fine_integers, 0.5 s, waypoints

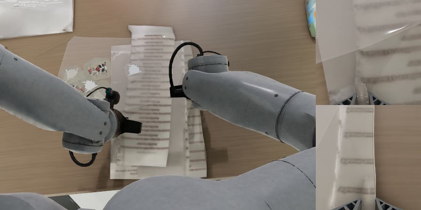R 418 -276 19, 39 1 -92, 3 -100 0, 9. L 339 -76 22, 39 -9 -92, -23 -97 0, 9. Camera -16 -208 850, 44 4 -90, -4 -100 -6
41765,-27606,1877,-30693,-470,-6244,873,33857,-7559,2193,30089,-3503,6220,875

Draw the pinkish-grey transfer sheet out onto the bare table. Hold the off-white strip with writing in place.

41950,-27894,2045,-30722,-329,-6376,0,33916,-7555,2147,30058,-3565,6219,0
